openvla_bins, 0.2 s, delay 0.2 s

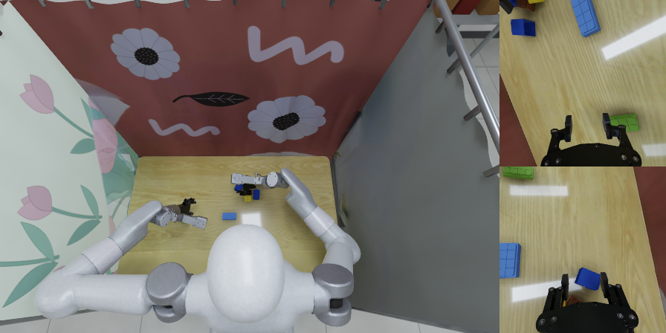R -45 93 1268, -64 15 75, 2 -98 21, 46. L -262 187 1226, 30 3 95, -26 96 5, 45. Camera 1288, -1 -41 -91

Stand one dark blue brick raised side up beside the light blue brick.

126 127 128 135 138 83 171 135 121 127 101 136 91 164
